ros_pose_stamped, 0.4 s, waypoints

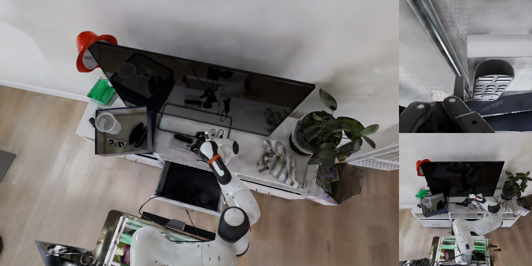R 582 37 45, 6 76 -65, -100 8 0, 60. Camera 253 -111 1329, 30 8 -95, 27 -96 0
pose: {position: {x: 0.5816, y: 0.0370, z: 0.0455}, orientation: {x: -0.615, y: 0.669, z: 0.284, w: 0.305}}
gripper: {position: 0.0601}

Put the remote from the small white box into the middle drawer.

pose: {position: {x: 0.5850, y: 0.0322, z: 0.0393}, orientation: {x: -0.621, y: 0.671, z: 0.276, w: 0.296}}
gripper: {position: 0.0595}
